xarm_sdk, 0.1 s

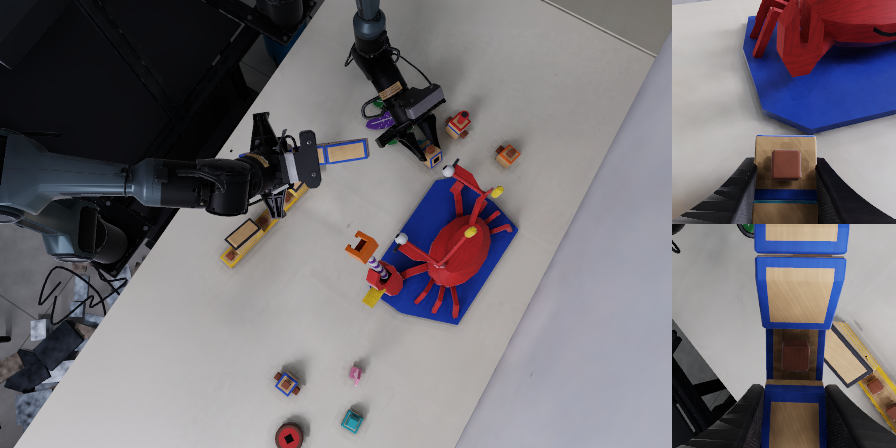R 231 -9 197, -6 52 -85, 60 -66 -45, 31. L 415 206 32, 85 -30 -44, -33 -94 1, 31. Camera 453 -195 964, -12 18 -98, 84 55 0
right.set_servo_cartesian([231.3, -9.5, 197.5, -152.3, -16.0, 33.8])
right.set_gripper_position(263)
left.set_servo_cartesian([414.7, 205.9, 32.3, 179.3, -63.6, -18.5])
left.set_gripper_position(264)

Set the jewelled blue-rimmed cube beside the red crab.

right.set_servo_cartesian([225.8, -6.4, 204.8, -144.0, -12.2, 22.7])
right.set_gripper_position(0)
left.set_servo_cartesian([413.0, 205.9, 28.0, 179.9, -62.7, -19.1])
left.set_gripper_position(364)
